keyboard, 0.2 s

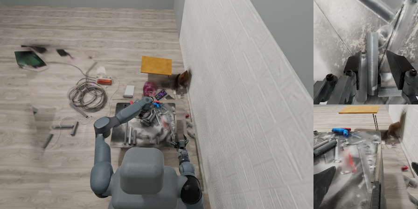R 178 1284 485, -12 32 94, 99 1 12, 101. L -122 1350 683, -18 98 11, 54 0 84, 35. Camera 1403, 1 86 51, 100 -1 0

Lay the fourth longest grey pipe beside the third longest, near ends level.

L> a2 f7 w1
